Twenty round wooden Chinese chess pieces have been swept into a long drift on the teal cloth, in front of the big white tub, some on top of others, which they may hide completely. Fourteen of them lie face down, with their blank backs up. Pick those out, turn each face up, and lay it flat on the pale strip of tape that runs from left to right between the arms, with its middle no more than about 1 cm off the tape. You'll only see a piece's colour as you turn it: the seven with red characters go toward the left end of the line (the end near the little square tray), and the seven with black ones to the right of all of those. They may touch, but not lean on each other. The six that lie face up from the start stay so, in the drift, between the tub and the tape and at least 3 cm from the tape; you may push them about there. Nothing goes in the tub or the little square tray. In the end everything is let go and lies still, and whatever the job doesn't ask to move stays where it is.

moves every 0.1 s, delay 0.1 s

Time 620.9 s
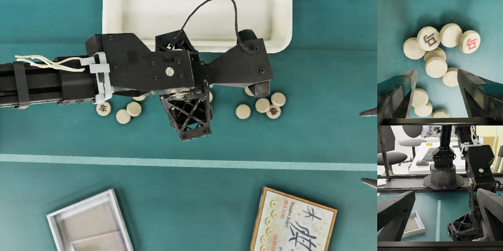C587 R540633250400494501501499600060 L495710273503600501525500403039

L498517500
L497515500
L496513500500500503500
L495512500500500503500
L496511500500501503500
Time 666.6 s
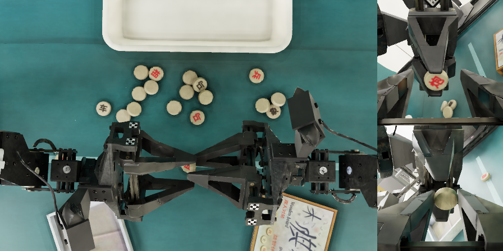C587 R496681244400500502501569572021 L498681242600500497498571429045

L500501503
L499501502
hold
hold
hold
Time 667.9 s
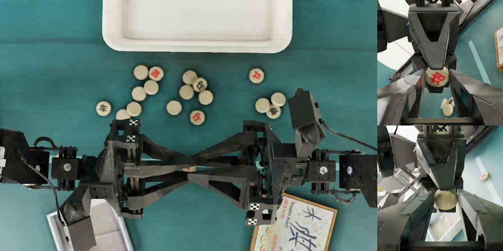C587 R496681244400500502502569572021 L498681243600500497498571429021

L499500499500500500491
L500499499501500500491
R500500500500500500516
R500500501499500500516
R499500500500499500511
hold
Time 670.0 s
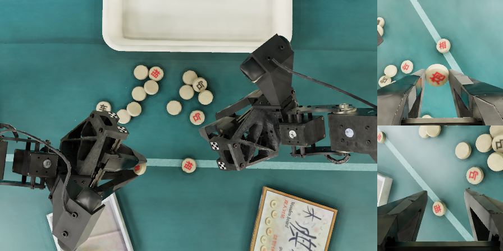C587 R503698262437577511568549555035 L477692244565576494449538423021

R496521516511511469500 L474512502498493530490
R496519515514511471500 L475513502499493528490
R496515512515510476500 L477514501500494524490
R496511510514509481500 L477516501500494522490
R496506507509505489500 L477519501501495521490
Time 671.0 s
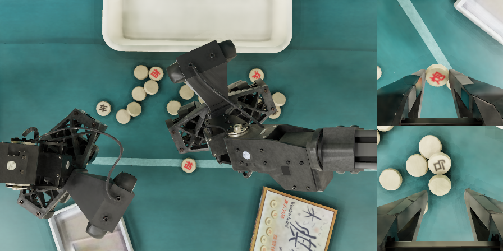C587 R504711270484592536590499543035 L455707246509600499448504415021

R495494500 L495516499501501506490
R495494500 L497516499501500505490
R497496500 L499515499501500504490
R497496500 L500514499501500503490
R499497500 L500512499
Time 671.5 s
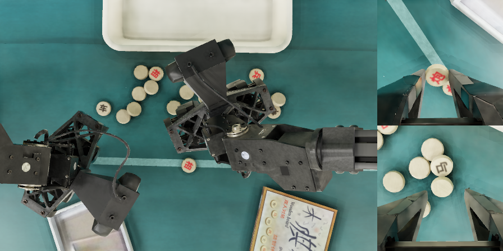C587 R503710271483591537591500542035 L454712246503600500448502415021

R499497500 L500511499500500503490
L499510500
R499498500 L498509500
R499498499 L500506500500500502514
L499505500500500502511
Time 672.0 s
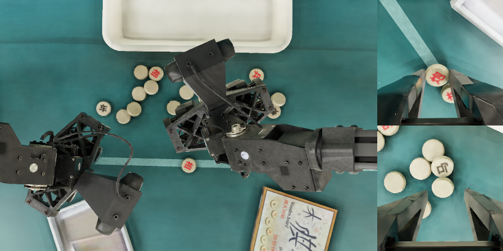C587 R503710271483591537591500542035 L454715246502600500448501415024

L498504500500501502507
L499504500
L499504500
L500502500
hold
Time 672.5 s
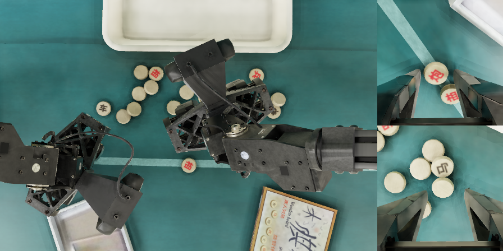C587 R503710271483591537591500542035 L453716246500600500447501415031

hold
L503499500
L503499500
hold
hold
hold
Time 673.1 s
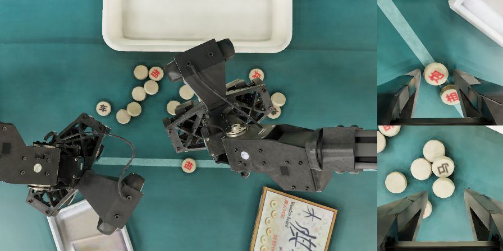C587 R503710271482591537590500543035 L453716246500600500447500415031

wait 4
R499505501500500498500
R499509502500501497500
R499512503500501496500
R501516503500500495500
R502514504500500496500
R502514504500500497500
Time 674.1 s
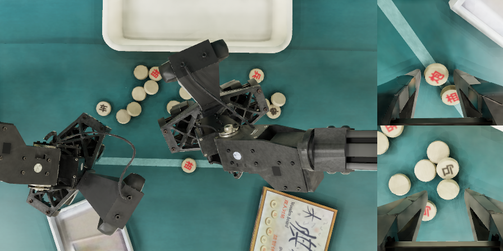C587 R502711271484592537591498542035 L453716246500600500447500415031

R502514506
R502514506
R501511506
R502510505
R503508505
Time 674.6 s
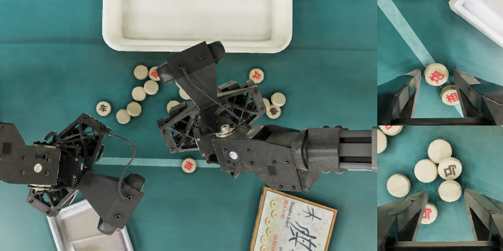C587 R501713271485592537591498542035 L453716246500600500447500415031

R503508506
R503508505
R503507506
R502505504
R502504502
R501502501
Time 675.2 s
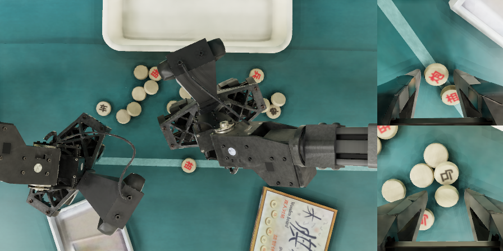C587 R502715272486592537591497542035 L453716246500600500447500415031

hold
hold
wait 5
R501501500500500499475
R500501499500500499475
R500500499500500500486
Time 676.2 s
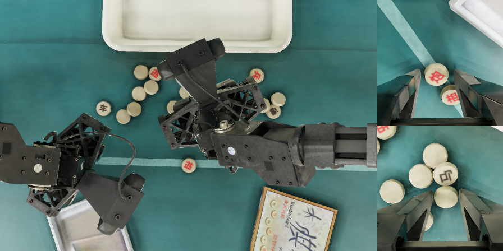C587 R502715272486592537591496542021 L453716246500600500447500415031

R500501499500500500490
R500501500500500500490
R500501499500500500490
R501490495 L499489500
R503480492 L500476500
R501472489494496510490 L507468500499502487514
R496467486488491521490 L515465499498505475514
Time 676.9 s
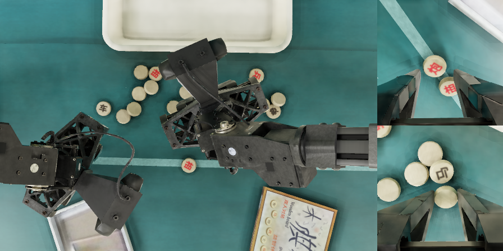C587 R503712271485592535590498543021 L454710246503600500447502415037

R495467486486489528490 L519467499498506468508
R496467488486489531490 L520470498498506467500
R496469486489489531490 L523472498499506467500
R496470482490490532490 L525473498500506467500
R495471479493491533490 L528474498500506466500
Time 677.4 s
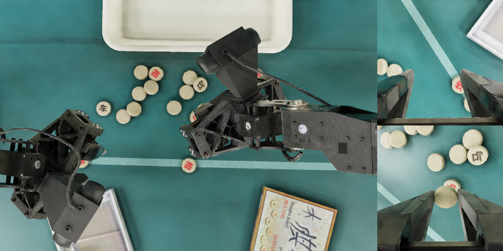C587 R500699263442581511570543556021 L464696245551586495446528421044

R495470480494493535490 L530475498501505466500
R495471476497492535490 L531477500501503466500
R496473471501489534490 L531480500501503467500
R496474470505492534490 L530484500503502467500
R497477469507494534490 L530486501504500467500
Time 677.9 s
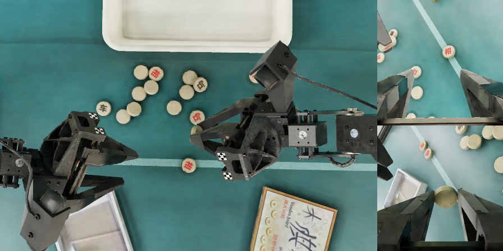C587 R497687253408540500532572562021 L479685243587549491461555426044

R499485473508497530490 L528490501504497467500
R500488478509500527490 L527491500504496467500
R501493486508501520490 L521494499503497472500
R502496490507502515490 L518494499503497476500
R503500496504502508490 L515495499501498485500
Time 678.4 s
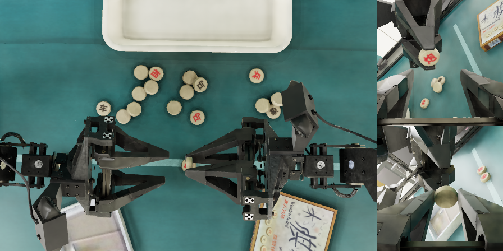C587 R496681244400503501503570571021 L490682244600506497493570429044

R503501498502501503490 L512496499500499492500
R502502498 L509498499
R502503498 L508499499
R502502499 L509498500
R502502499 L510499500
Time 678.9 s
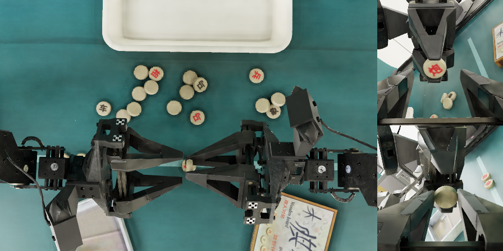C587 R496681244400500501501570572021 L495681243600500497498571429044

R502502498 L510500499
R502502499 L510499500
R502502500 L507499501
L503499502
L501499502
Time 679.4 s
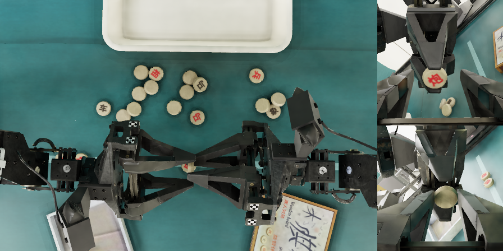C587 R496681244400501501502569572021 L498681242600500497498571429044

L501498502
L500498502
L500499503
L500498502
L500498502
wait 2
L500499500500500500467
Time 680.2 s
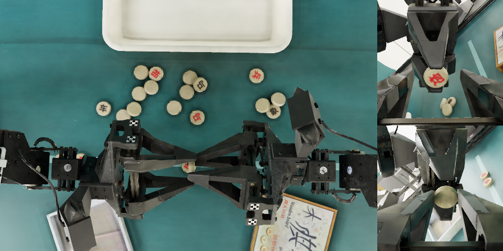C587 R496681244400501501502569572021 L498682243600500497498571429044

L500498501500500500467
L501498500500500500479
L500499500500500500491
L500499500500500500491
L500499499500500500491
R499500500500500500515
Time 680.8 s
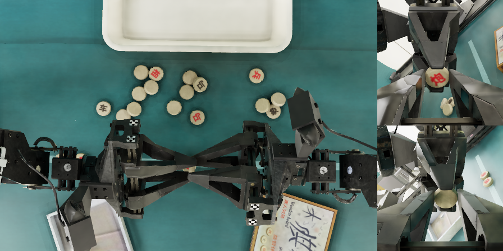C587 R496681244400501501502569572021 L498681243600500497498571429021

R499500500500500500515
R499499500500500500511
hold
hold
hold
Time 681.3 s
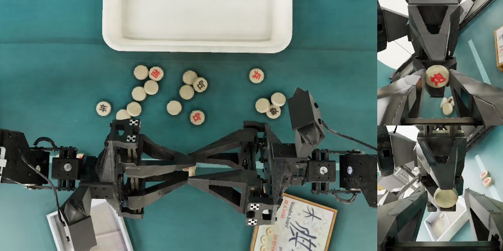C587 R496682244400501501502569572035 L498681243600500498498570429021

hold
R514499500 L498499500
R529499499 L496499500
R522501506492501490500 L490504500499502512490
R507503512484502479500 L485509500497503524490
R497507519478504472500 L480513500495504532490
R493509525477507471500 L477516503494503535490
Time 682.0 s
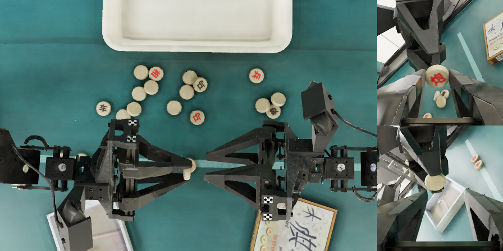C587 R502683247402522501518578560035 L496681242598520494482566427021

R490511526478510472500 L474519504495500535490
R489512525479512472500 L473520504497499535490
R489513525479516473500 L475518502497497534490
R489513525482517473500 L476517503497496534490
R490513524486518477500 L476518504498494534490
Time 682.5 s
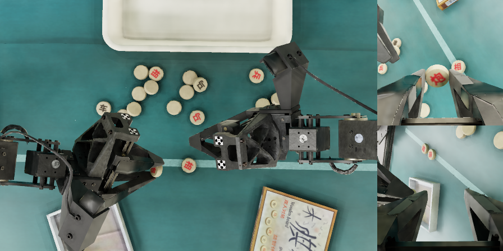C587 R498689257421561505561576522035 L484689244574567493453544424021

R492513517489512482500 L485511502498496522490
R492513517486514481500 L484511502499496522490
R491517519483520478500 L482512502500495526490
R491520521483523474500 L477517502500494532490
R493522521485524473500 L477521502500494529490
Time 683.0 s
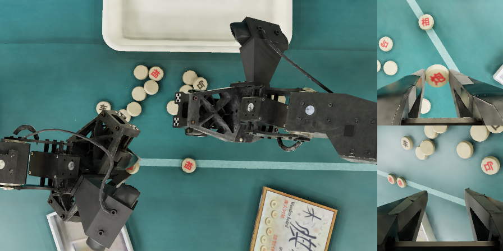C587 R495696264448585506585552489035 L475694245542591496446522419021

R494522521487524473500 L477522501500493524490
R496521519489525473500 L478523501500494520490
R498522517490525472500 L477524501501495519490
R499519513493521476500 L479526501501497517490
R501516511495517481500 L482526500501499514490
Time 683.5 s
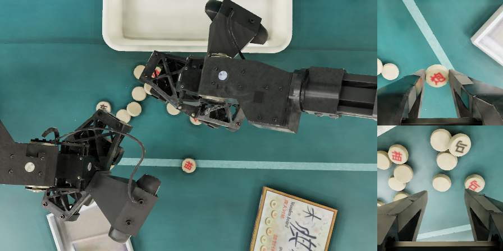C587 R494707271489599501586510451035 L465703246514599499449506415021

R501510508498511489500 L489522499501500510490
R500505507500506496500 L493519499501500508490
R499502506 L495518499501500506490
R498499505 L497517499501500504490
R499499504 L499516499501500503490
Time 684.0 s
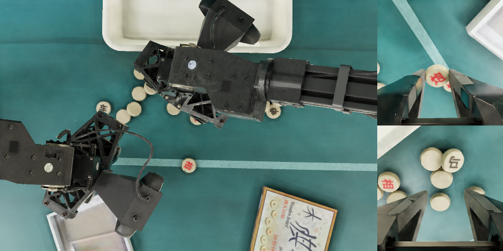C587 R495710272498600500583502444035 L462710246505600500449503414021

R499498504 L498515499500501504490
R499498504 L497515499500501504490
R499498504 L497513500500501504490
R499498503 L497511500501501503490
R500499502 L498509500
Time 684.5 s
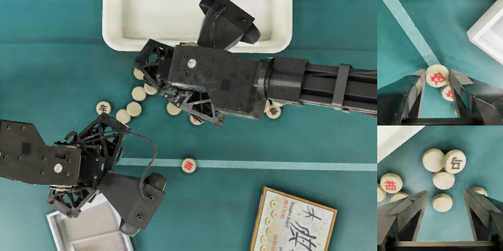C587 R495710273498600500582502443035 L461714246502600500448501414021

L498507500501500503514
L497507500500500503511
L498505499500500502507
L499505500
L498505499
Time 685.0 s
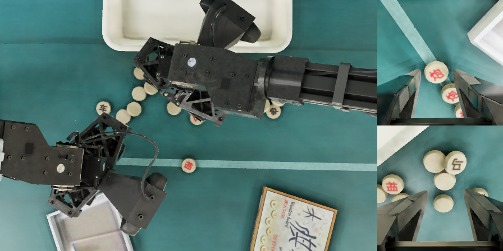C587 R495710273498600500582502442035 L461715246502600500448501414031

L498505499
L499503499
hold
hold
hold
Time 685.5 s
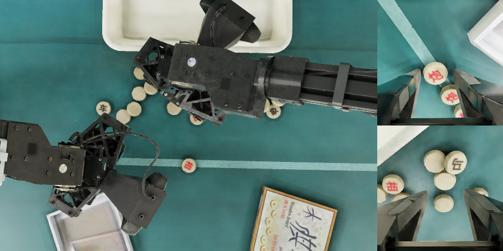C587 R495710273498600500582502442035 L461716246500600501448501414031

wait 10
R500506501499499499500
R501510502
R502513502
R501510503500500499500
R502511502
R501508501
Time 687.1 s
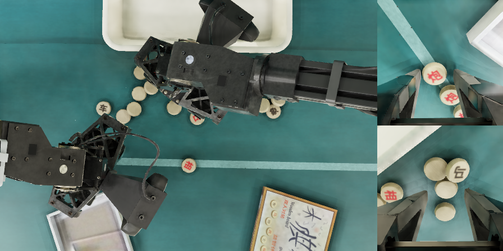C587 R495714274499600500581500442035 L461716246500600501448501414031

R500507500
R500508500
R501509500
R501506500
R502504500
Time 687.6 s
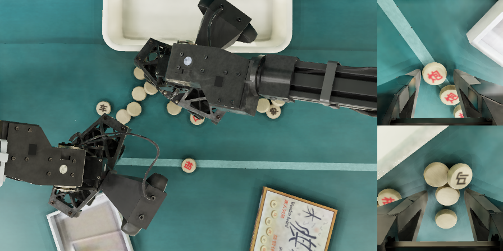C587 R494716274499600500581501442035 L461716246500600501448501414031

R502503500
R503503499
R502503500
R503503500
R502503499
R503502499
R502502500
hold
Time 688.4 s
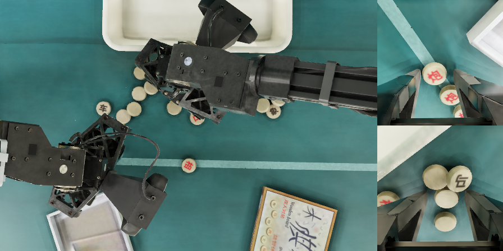C587 R495717274499600500582500442035 L461716246500600501448501414031

hold
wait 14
R500499500500500499475
R500500500500500499475
R499500500500500499486
R499500500500500500491
